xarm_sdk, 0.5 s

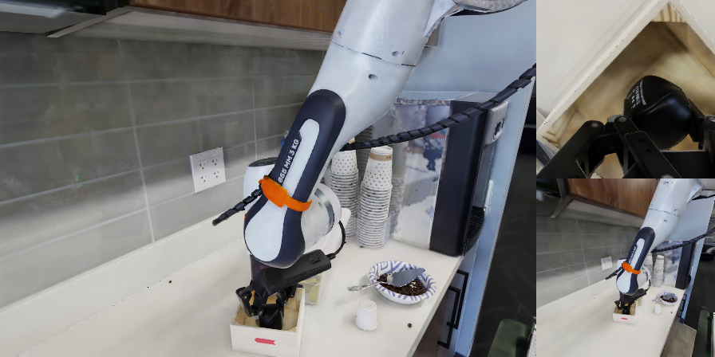R 482 105 36, -1 1 -100, 23 97 1, 46. Camera 100 469 526, 68 -66 -32, -71 -71 -4
arm.set_servo_cartesian([482.4, 105.4, 36.3, 179.6, -0.4, 166.8])
arm.set_gripper_position(443)

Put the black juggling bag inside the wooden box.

arm.set_servo_cartesian([485.2, 106.0, 34.1, 179.6, -0.4, 166.9])
arm.set_gripper_position(123)
